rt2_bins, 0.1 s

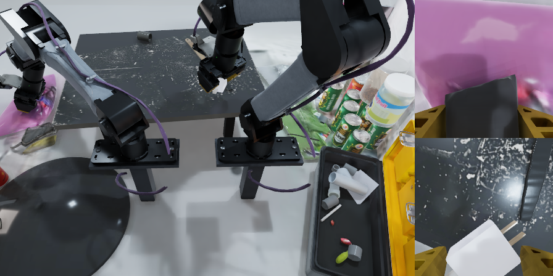R 188 -60 280, 26 8 -96, 58 -81 8, 55. L 339 604 62, -6 50 -86, 100 2 -6, 47. Camera -417 1 770, 64 -4 -77, -4 -100 2

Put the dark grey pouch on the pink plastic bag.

0 133 148 127 130 128 140 114 128 128 128 128 128 128 140
